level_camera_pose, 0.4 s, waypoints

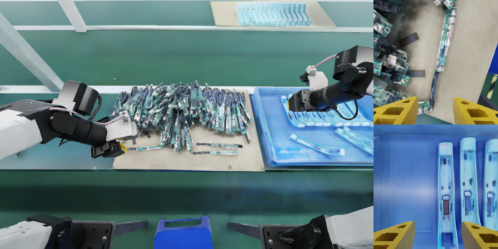R 393 473 339, -2 92 39, 100 1 3, 41. L -206 480 201, 35 92 16, 27 6 -96, 31. Camera 559, 0 87 49, 100 1 0
R598618335498592539600501503041 L449620300535592516527506404031

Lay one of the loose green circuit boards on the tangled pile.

R599621335498592539600500503040 L452623301540591513515508402030
